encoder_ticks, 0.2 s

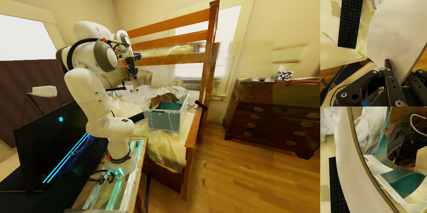R joints 83 -8 7 -94 -6 83 -144, 488 -30 520, -4 -11 -99, -61 -79 11, 9. Camera -380 -303 661, 88 7 -46, 3 -100 -8
2990,1951,2127,980,1985,2996,414,9

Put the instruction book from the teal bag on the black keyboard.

3022,1941,2165,923,2010,3098,455,0
